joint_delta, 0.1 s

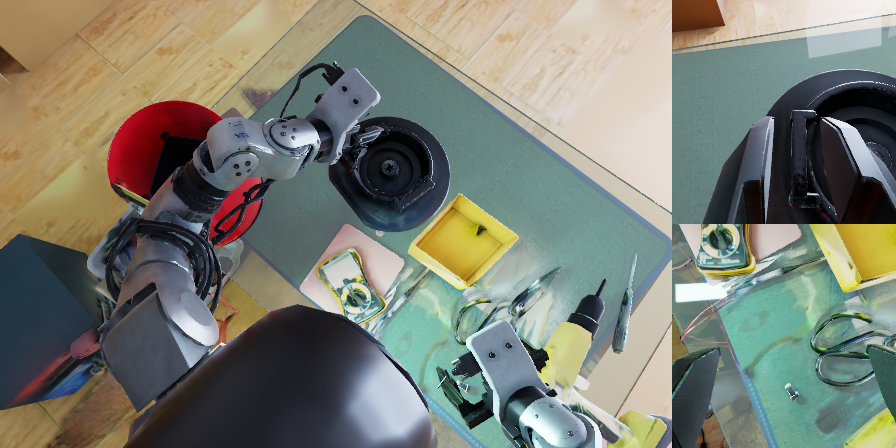R joints -55 -81 44 -38 61 49 26, 218 -101 168, 17 50 -85, 95 -32 0, 81. L joints -31 47 12 -21 -67 70 21, 352 205 200, 82 -12 -56, -15 -99 -1, 26. Camera 100 25 765, 20 19 -96, 70 -71 0

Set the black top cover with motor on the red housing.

R500500500500500500500501 L500498498500501495498499
